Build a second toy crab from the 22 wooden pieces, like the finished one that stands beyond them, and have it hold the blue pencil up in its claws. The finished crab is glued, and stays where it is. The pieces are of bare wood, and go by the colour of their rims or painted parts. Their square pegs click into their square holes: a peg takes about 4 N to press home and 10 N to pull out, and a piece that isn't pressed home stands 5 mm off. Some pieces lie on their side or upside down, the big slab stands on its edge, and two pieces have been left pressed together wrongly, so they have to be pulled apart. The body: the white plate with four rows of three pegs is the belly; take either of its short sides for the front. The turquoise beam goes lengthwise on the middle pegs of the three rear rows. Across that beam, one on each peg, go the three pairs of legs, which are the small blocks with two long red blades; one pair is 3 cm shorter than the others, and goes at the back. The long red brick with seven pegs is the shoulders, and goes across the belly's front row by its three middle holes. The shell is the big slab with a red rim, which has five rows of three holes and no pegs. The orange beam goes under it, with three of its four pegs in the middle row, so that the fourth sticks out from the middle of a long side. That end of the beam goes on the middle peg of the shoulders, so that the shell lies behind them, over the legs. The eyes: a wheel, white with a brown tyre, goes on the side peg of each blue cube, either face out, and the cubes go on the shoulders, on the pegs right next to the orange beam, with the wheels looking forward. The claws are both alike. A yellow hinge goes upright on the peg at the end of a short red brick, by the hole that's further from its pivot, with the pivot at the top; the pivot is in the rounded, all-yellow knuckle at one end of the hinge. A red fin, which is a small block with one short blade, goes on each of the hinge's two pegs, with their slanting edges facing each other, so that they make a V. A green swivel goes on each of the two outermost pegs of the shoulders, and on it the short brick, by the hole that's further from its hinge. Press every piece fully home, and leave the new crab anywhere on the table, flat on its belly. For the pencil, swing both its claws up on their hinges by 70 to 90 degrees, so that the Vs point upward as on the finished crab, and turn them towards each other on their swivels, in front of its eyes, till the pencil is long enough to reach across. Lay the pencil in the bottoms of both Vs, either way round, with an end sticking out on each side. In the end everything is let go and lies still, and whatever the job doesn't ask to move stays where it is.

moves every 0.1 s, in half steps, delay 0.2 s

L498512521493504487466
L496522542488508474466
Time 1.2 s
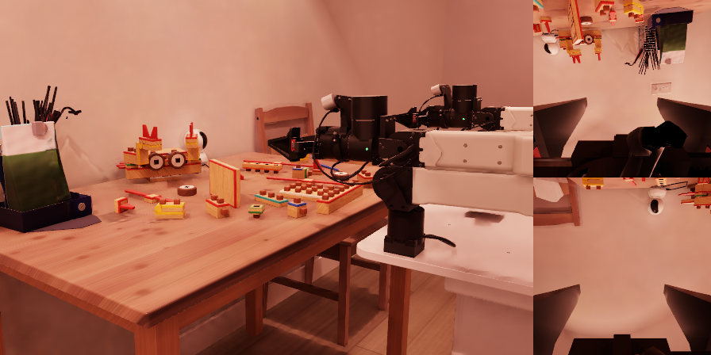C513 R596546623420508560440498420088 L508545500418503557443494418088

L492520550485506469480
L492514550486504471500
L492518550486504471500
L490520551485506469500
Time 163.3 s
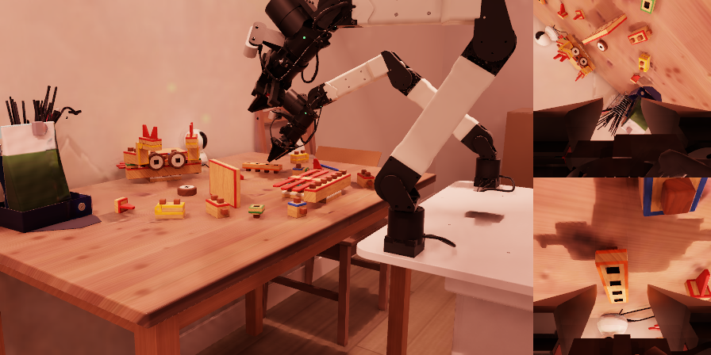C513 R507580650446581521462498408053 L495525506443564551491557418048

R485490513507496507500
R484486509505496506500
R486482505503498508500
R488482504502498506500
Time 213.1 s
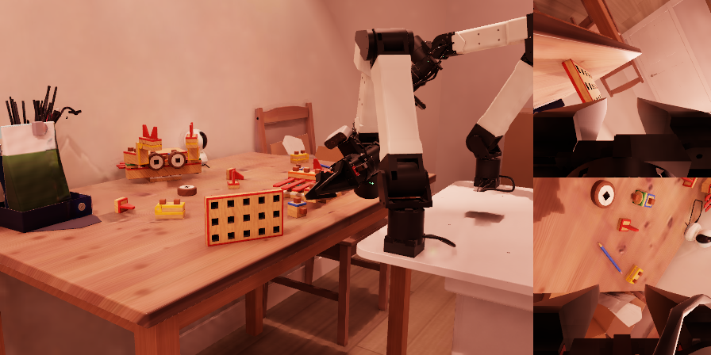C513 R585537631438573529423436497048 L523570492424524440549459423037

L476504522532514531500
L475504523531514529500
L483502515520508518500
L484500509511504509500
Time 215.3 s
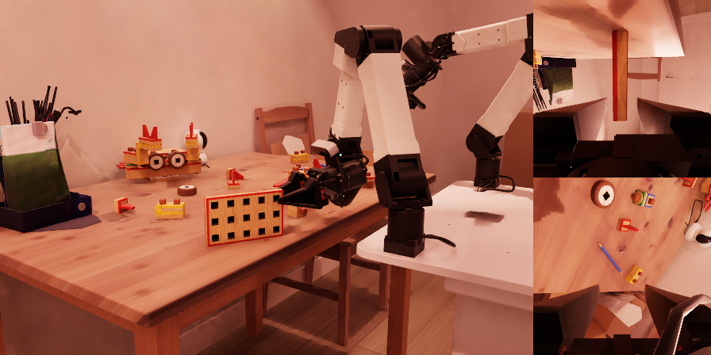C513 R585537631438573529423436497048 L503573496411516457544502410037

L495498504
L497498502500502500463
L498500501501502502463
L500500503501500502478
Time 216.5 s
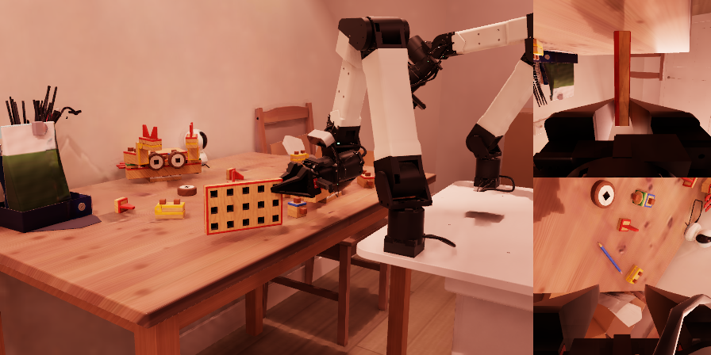C513 R585537631438573529423436497048 L502564498412519457545505411016

L509436523506484464490
L510452525508488460490
L509456526511490460490
L510462527513494461490
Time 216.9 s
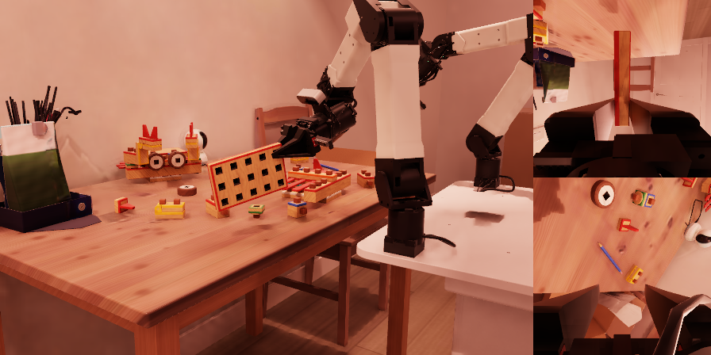C513 R585537631438573529423436497048 L503550505422541452554504416016

L511464529513498461490
L511468532516500461490
L508472531517502463490
L508476531519506462490
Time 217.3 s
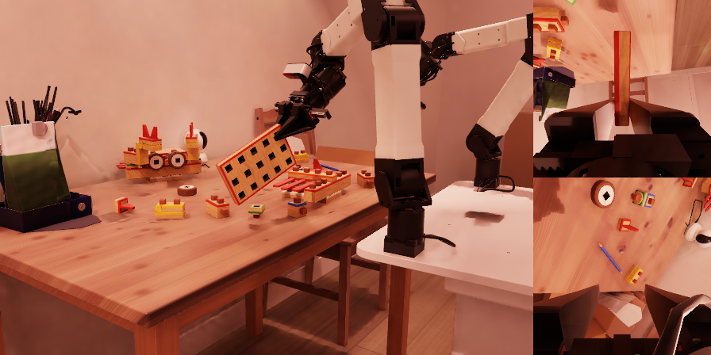C513 R585537631438573529423436497048 L505543512437564456558501418016

L509480533520510463490
L510482535521512465490
L510484535521514468490
L506490523514510478490
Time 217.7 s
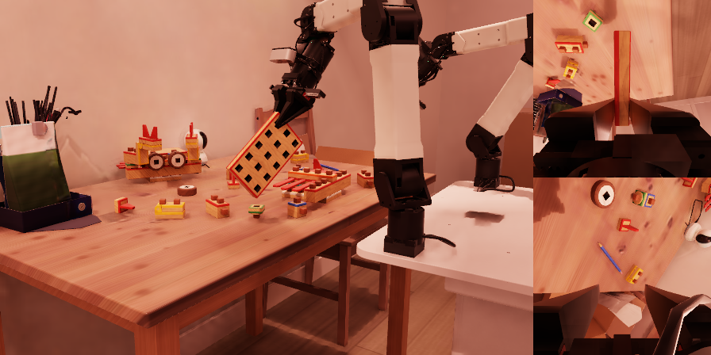C513 R585537631438573529423436497048 L506538519453583469555501417016

L505494521513510481490
L505494524514510482490
L505492524515510484490
L504494519512508489490
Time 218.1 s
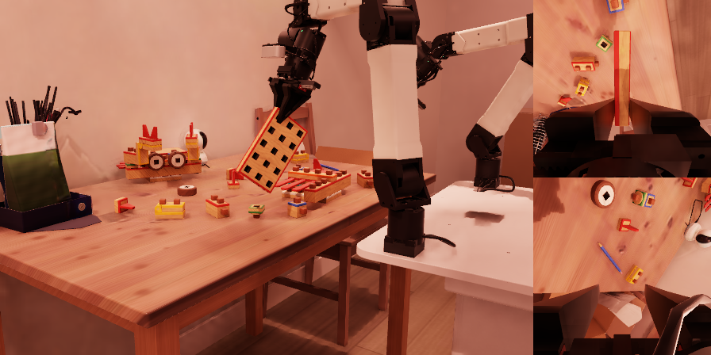C513 R585537631438573529423436497048 L508536523462590479551501414016

L503494518510508490490
L501494519512508489490
L501494522515510489490
L501494522515510489490
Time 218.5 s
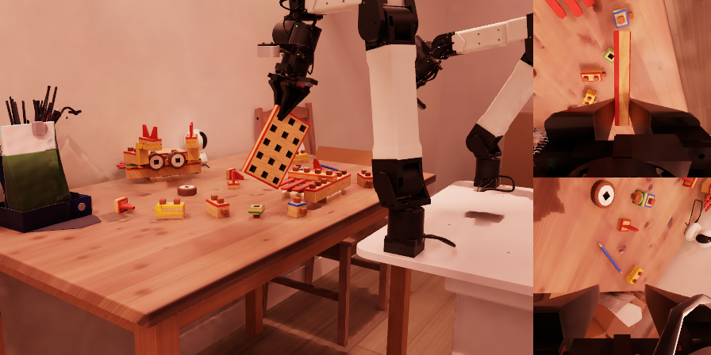C513 R585537631438573529423436497048 L509535526469594487548504412016

L502494520513508491490
L501494514509506496490
L500498510506504498490
L497498507
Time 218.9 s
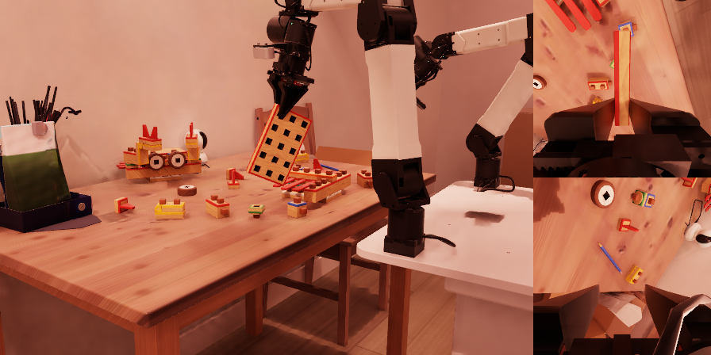C513 R585537631438573529423436497048 L509534528475597494544506411016

L499496506
L499496506
L499496506
L499496506
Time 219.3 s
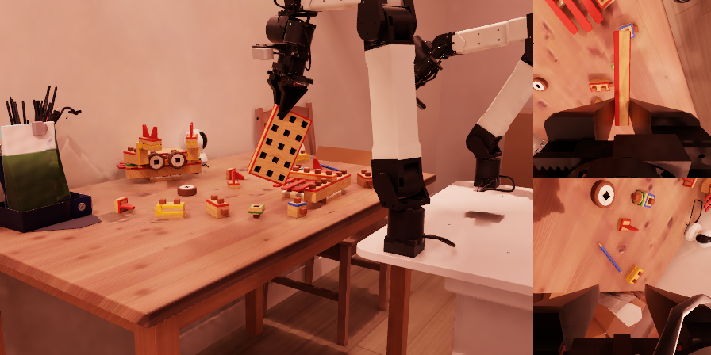C513 R585537631438573529423436497048 L509535528476597495544507410016

L500496503
hold
hold
hold
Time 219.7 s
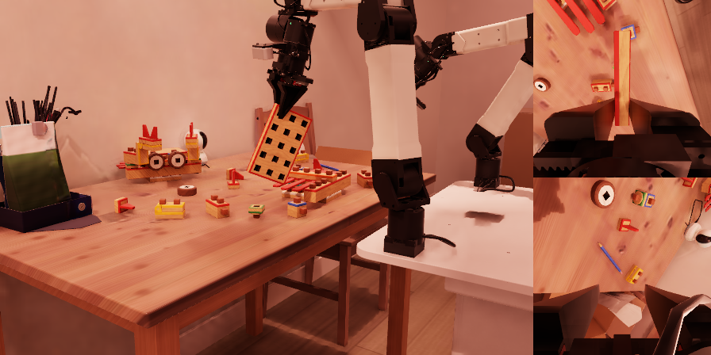C513 R585537631438573529423436497048 L509534529475597497543508410016

hold
L503498515510508490490
L504496529522514482490
L505498538528520477490
L507500540529524479490
L508502541530526481490
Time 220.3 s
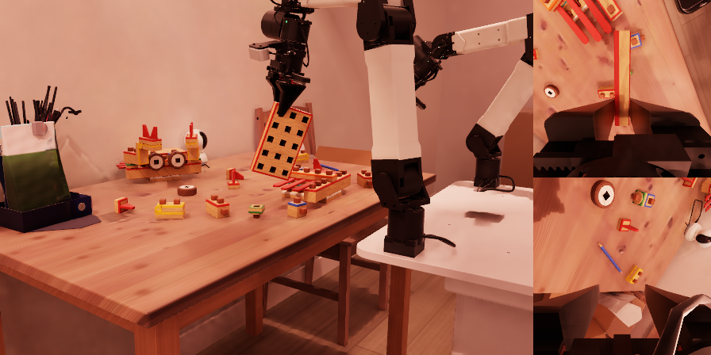C513 R585537631438573529423436497048 L510533532484598509538514409016

L509502540532526479490
L509504540533526481490
L508504541532526482490
L509506543533528484490
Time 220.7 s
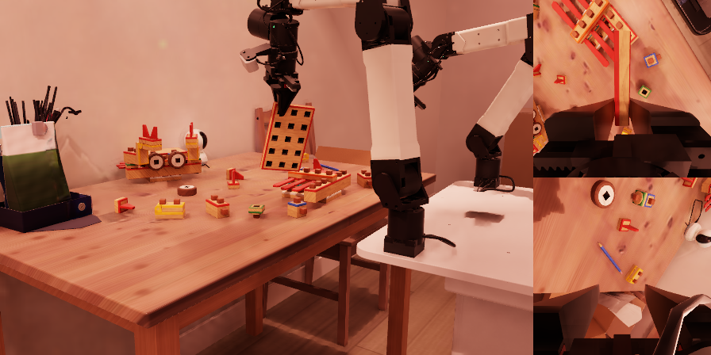C513 R585537631438573529423436497048 L511533539500596529528528408016

L509508543535528484490
L509508543537528486490
L507508544538526487490
L510508545538526487490
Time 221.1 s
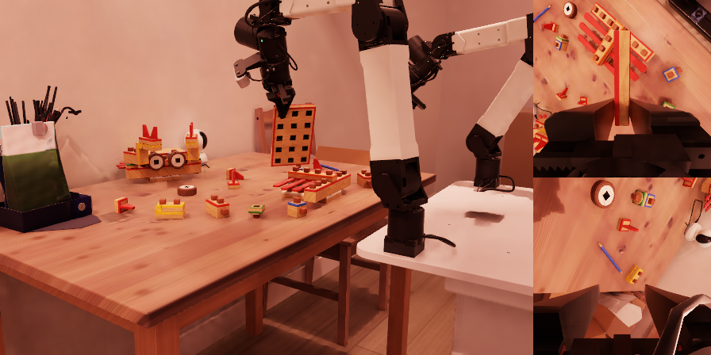C513 R585537631438573529423436497048 L512534544513589544518542411016

L510510545539528489490
L510510545541528488490
L509512543542528490490
L510512542543526491490
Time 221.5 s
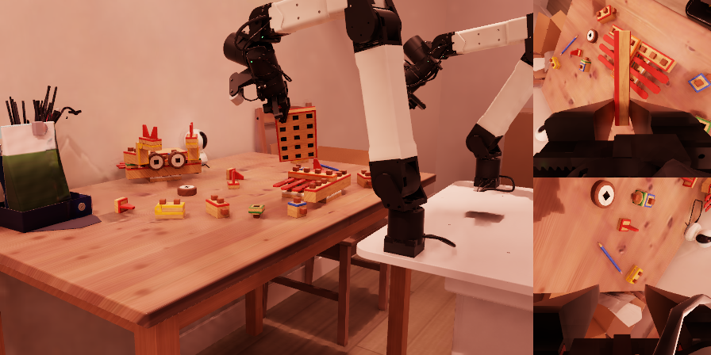C513 R585537631438573529423436497048 L513537551529574560508561421016

L510514542543526491490
L510514542544526493490
L510516542544526493490
L510518542547524493490
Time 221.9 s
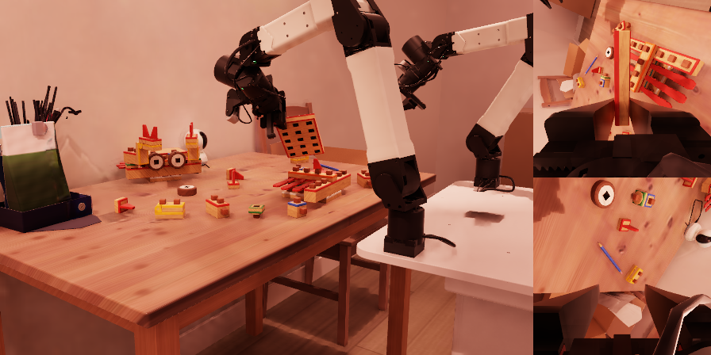C513 R585537631438573529423436497048 L514542558541558571501577437016

L511522539547524493490
L511526539547524493490
L510528537547522493490
L512534533545520494490
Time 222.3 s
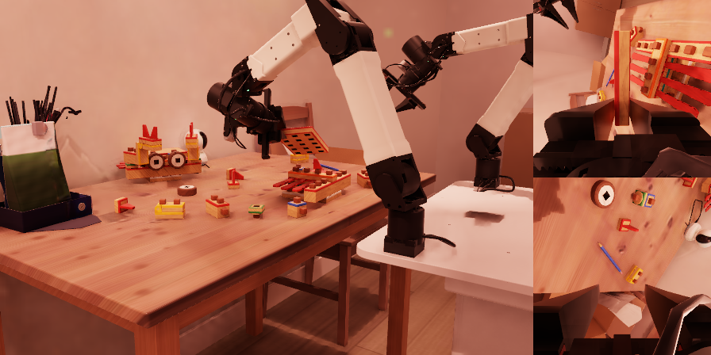C513 R585537631438573529423436497048 L514548563551541576497589454016

L510532527539518496490
L511526522535516497490
L509510513525512497490
L509506506516508495490
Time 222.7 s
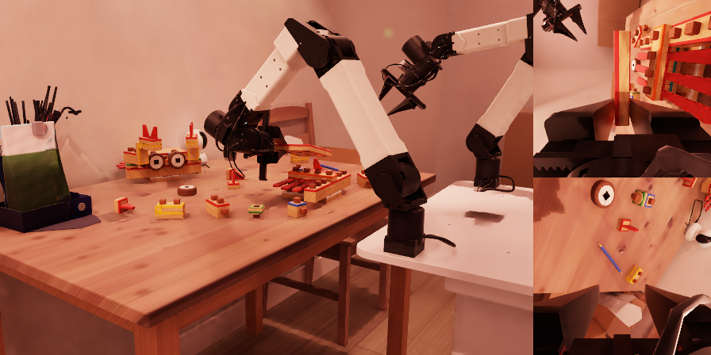C513 R585537631438573529423436497048 L514557569558523578494597475016

L507510503511506495490
L508514501510506493490
L510512500508506494490
L510506500508508494490
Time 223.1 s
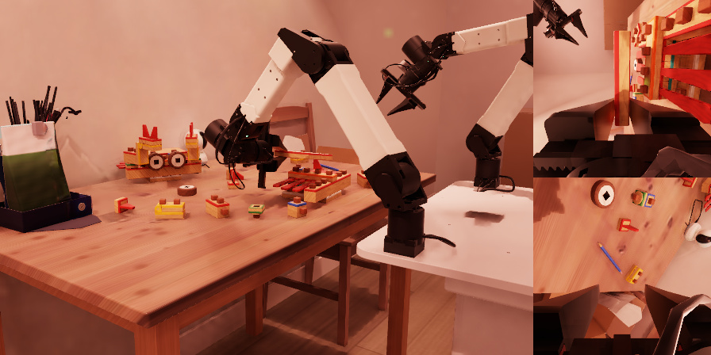C513 R585537631438573529423436497048 L514561571560518578493598482016

L509506499507508493490
L509508499508506494490
L509508499508506494490
L507500500508506494490
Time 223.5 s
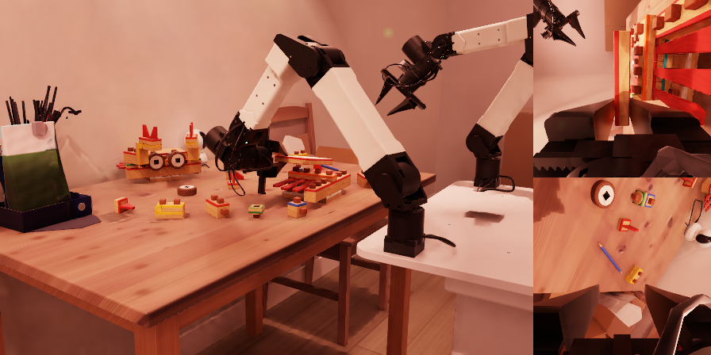C513 R585537631438573529423436497048 L515564571561517577493598483016

L509496499507506493490
L509492499508506494490
L509492496505504494490
L509494496504504492490
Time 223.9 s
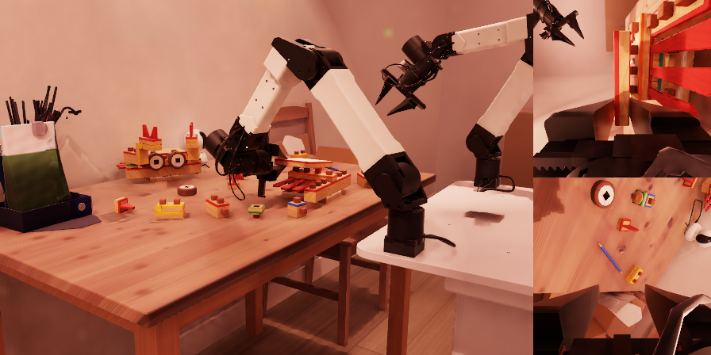C513 R585537631438573529423436497048 L514566571561516577493599485016

L509492496505504494490
L506492498505504496490
L504498499
hold
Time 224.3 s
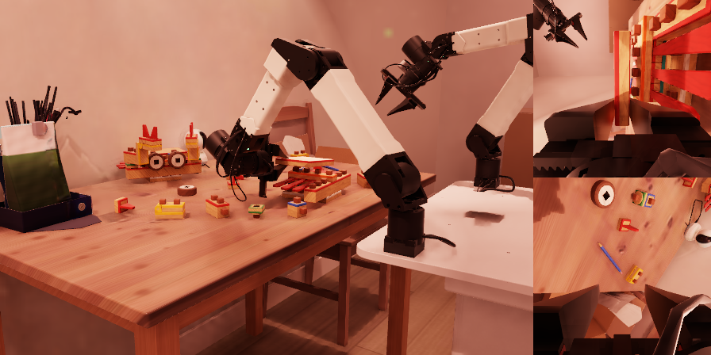C513 R585537631438573529423436497048 L515565571562514577495599487016

hold
hold
hold
L500504497
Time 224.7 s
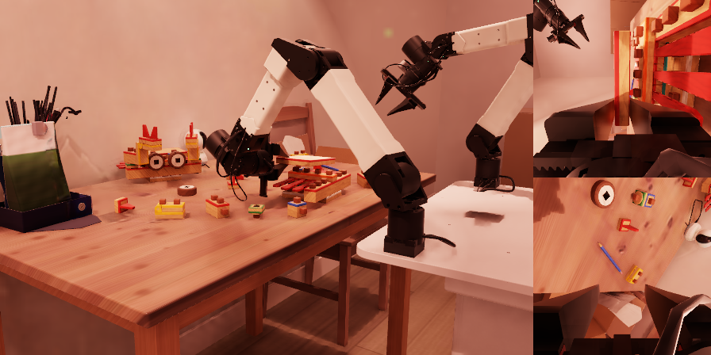C513 R585537631438573529423436497048 L515565571563513577495599487016

L501508494
L501510494
L499510496
L500508497
L499506498
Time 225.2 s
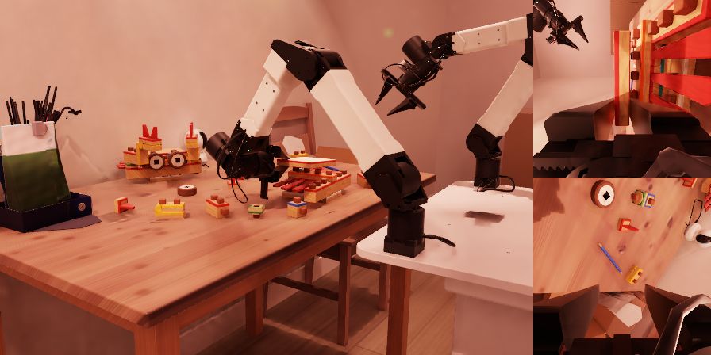C513 R585537631438573529423436497048 L516566570563513576495599487016

L500504500
L500504500
L497504500
L497506500
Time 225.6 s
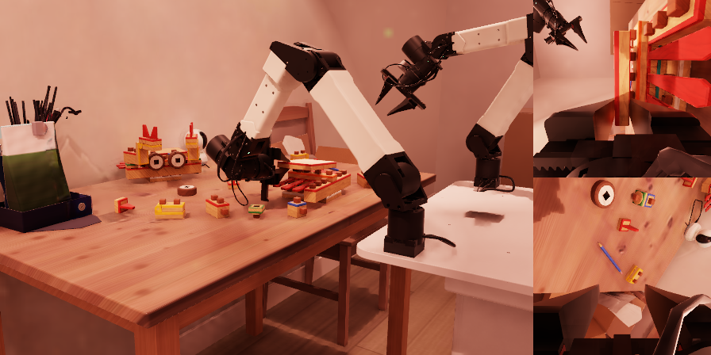C513 R585537631438573529423436497048 L516567570563513576495599487016

L497508500
L498510501
L498508501
L497508500
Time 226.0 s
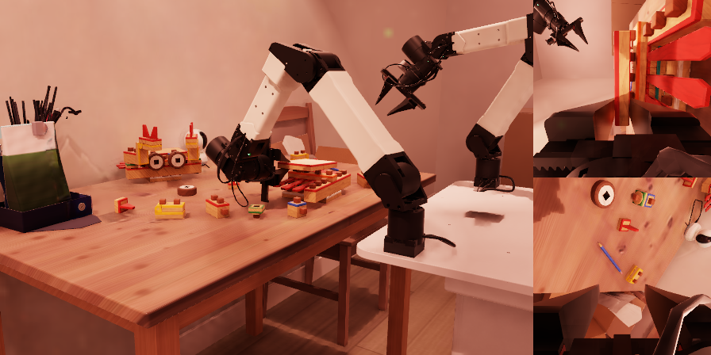C513 R585537631438573529423436497048 L516568570564511576496599489016

L496508501
L496508501
L496508501
L497508500
L498506501
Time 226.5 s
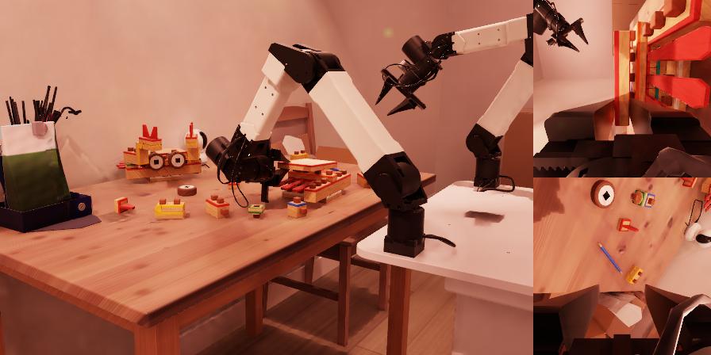C513 R585537631438573529423436497048 L516568570564511576496599489016

L498506501
L498506501
L498506501
L498506501
L498506501
L498506501
L497504500
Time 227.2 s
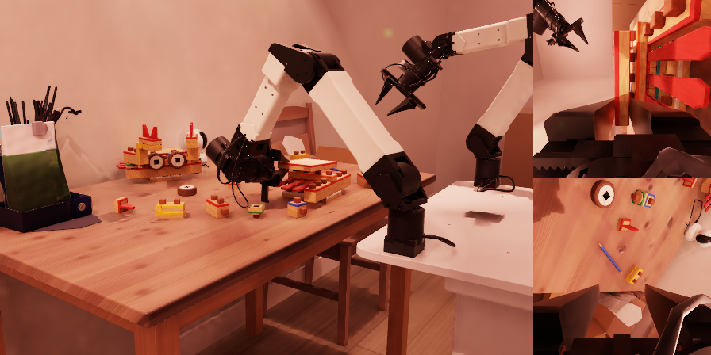C513 R585537631438573529423436497048 L516568570564511576496599489016

L497506500
L498504501
L498504501
L498496501
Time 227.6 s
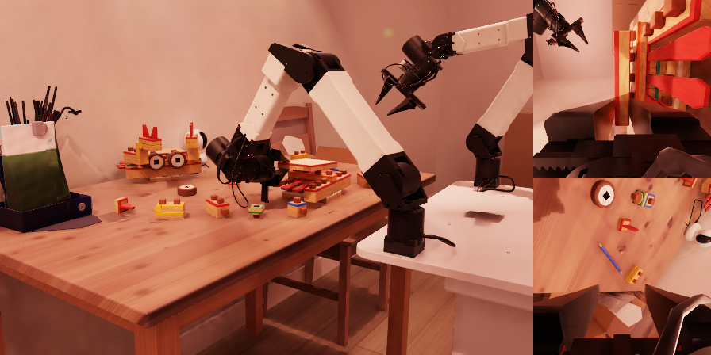C513 R585537631438573529423436497048 L516568570564511576496599489016

L498488501
L497484500
L497482500
L499484498
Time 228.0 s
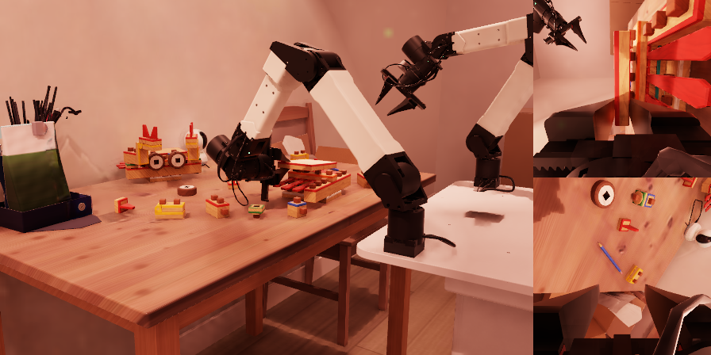C513 R585537631438573529423436497048 L516567570563513576495599487016

L500486497505504496490
L500488497506504498490
L500492497508504497490
L500494497508504497490
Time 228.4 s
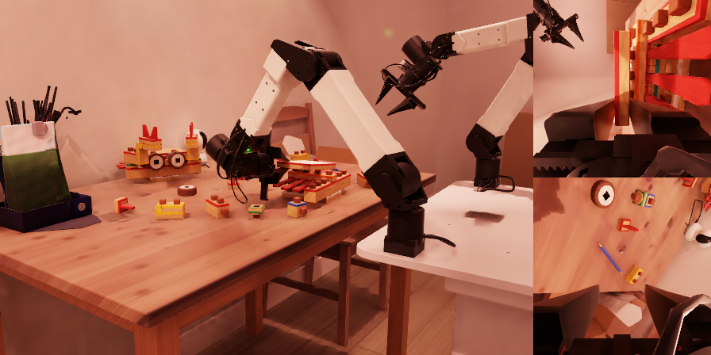C513 R585537631438573529423436497048 L516567571563516576494599484016

L502494499506504495490
L502496499505504496490
L502496499505502496490
L500498497
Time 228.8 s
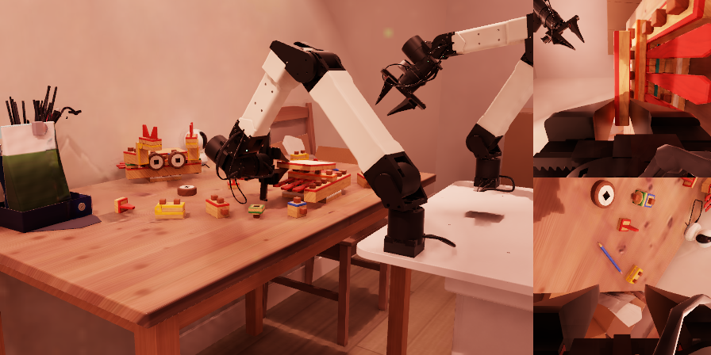C513 R585537631438573529423436497048 L516568571563515576494599486016

L502500499
L502502499
L502504499
hold
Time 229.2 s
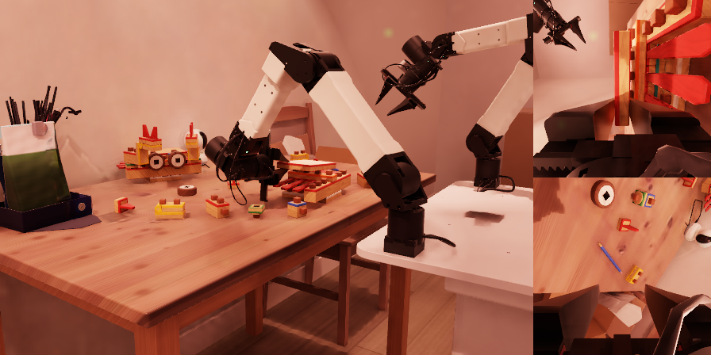C513 R585537631438573529423436497048 L516568570564513576495599487016

hold
hold
hold
hold
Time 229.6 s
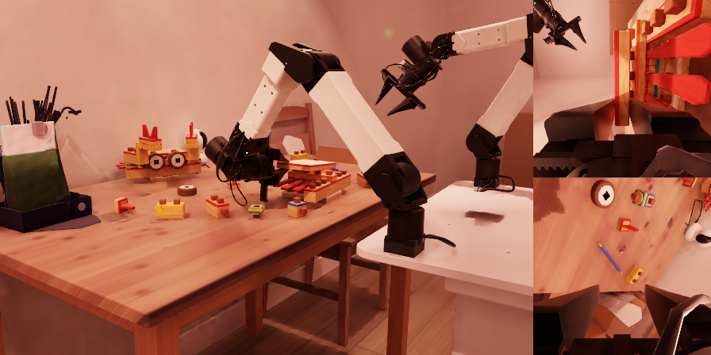C513 R585537631438573529423436497048 L516568570564513576495599487016

hold
hold
hold
L500502500500500500526
L500502500500500500526
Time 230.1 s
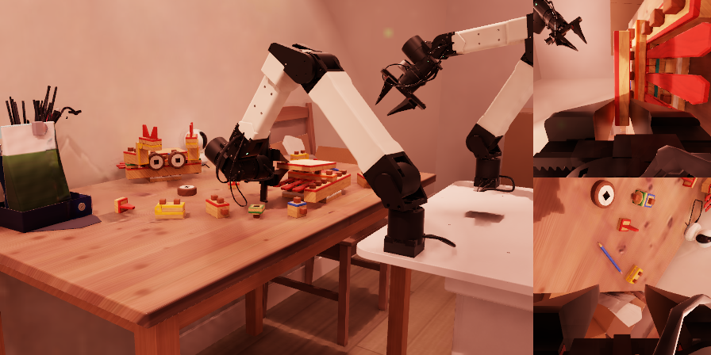C513 R585537631438573529423436497048 L516568570564512576495599488016

L502494499502502499519
L502478499508504497500
L502484499505504496500
L503486500505504496500
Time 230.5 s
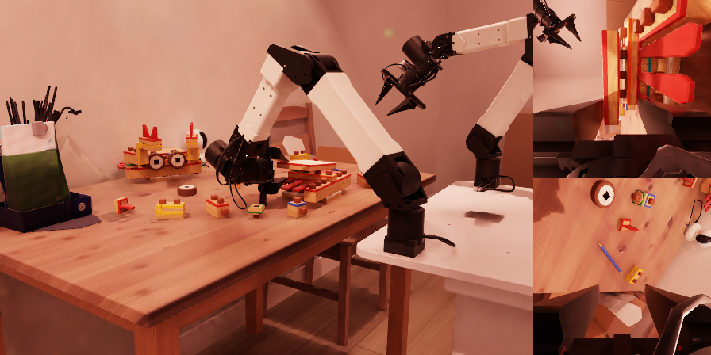C513 R585537631438573529423436497048 L515571570563515576494599485040

L503490500
R479510481498490494523 L488492484
R456518460498482487523 L473492470
R467516467499486488512 L481496470
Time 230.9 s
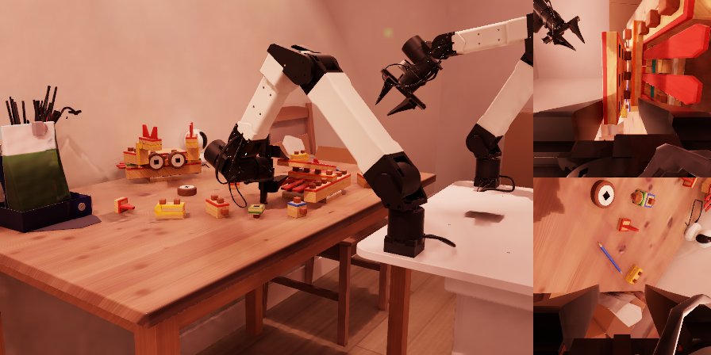C513 R584538631438573528423436497053 L515569570564513576495599487040

R471516469499486486500 L488500469
R460520462499482481500 L484496472
R461522459500480483500 L486494471
R461522459500480483500 L487478468498500501500
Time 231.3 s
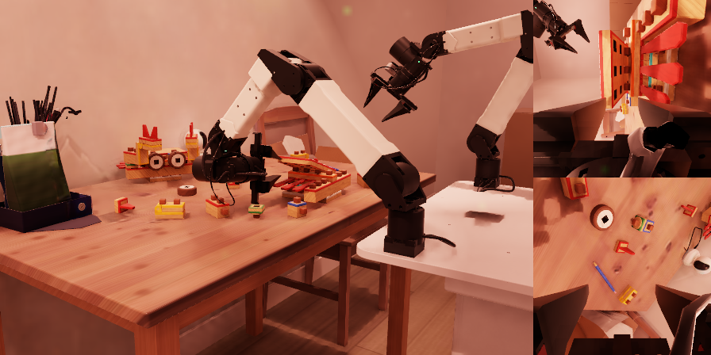C513 R577540624441578520419442487070 L510568566564513576495599488040

R456522456500478480500 L491462470
R462520461502480482500 L492462476499502506500
R462522461503480480500 L497468472498504514500
R457522457503476480500 L498472467499508526500
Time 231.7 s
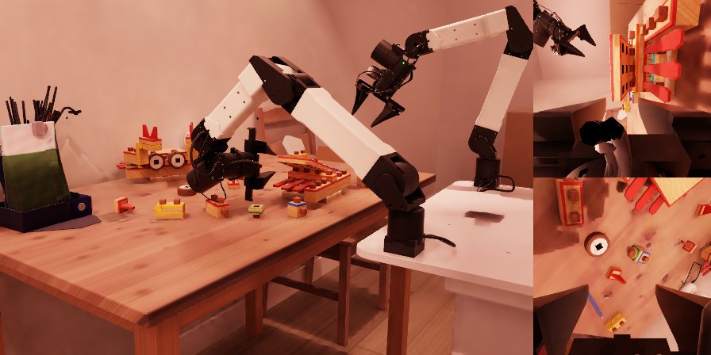C513 R568544615448585511416451476070 L507564561563513576494599488040

R465522461503480483500 L497476472499506526500
R466522463504478482500 L498480470497506527500
R458522459505476479500 L497480465497506530500
R466522463504478482500 L496480471498504524500
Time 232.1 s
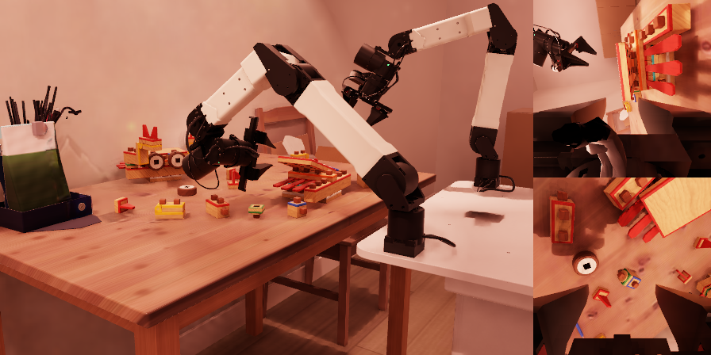C513 R559548607457590504416462461070 L506559555563523574477597489040

R467522462504478482500 L496480471497504527500
R461524459508476480500 L497480465497504530500
R469522463505478484500 L497480472497504527500
R471524464506478481500 L494482472497502527500
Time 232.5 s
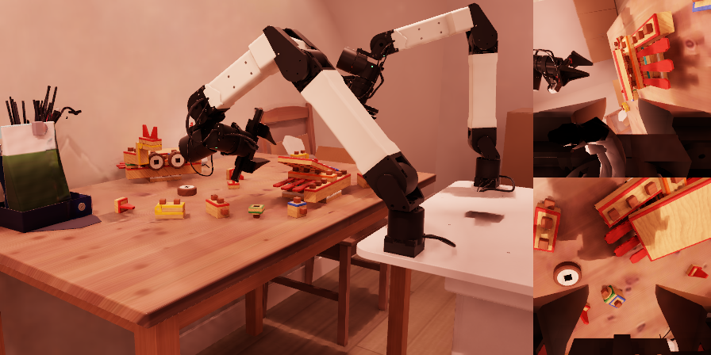C513 R552551600465594501419470449070 L505556550560533573463592489040

R461524459508474480500 L495482466495502531500
R469524463507478483500 L497480472496502525500
R473524466506478481500 L493480470497500527500
R465522461509474479500 L495480466495500531500
